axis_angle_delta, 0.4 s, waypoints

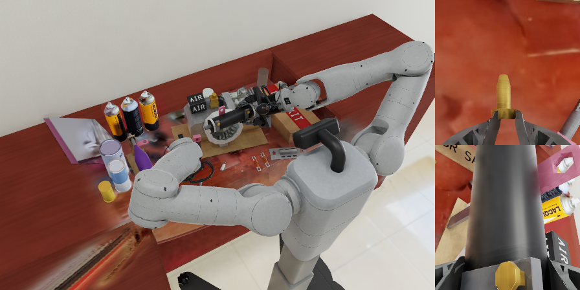R 410 22 265, 54 64 -54, 71 0 71, 48. L 387 270 56, 31 -4 -95, -10 -100 1, 16. Camera -363 525 1178, 57 -31 -76, -48 -88 0

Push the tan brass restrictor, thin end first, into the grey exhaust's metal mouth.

right position: 0.0 0.0 0.0; rotation: 0.29 -0.79 0.54 0.1; gripper: 0.5
left position: 9.9 -3.9 5.6; rotation: -0.32 -0.81 -0.49 26.6; gripper: 0.0
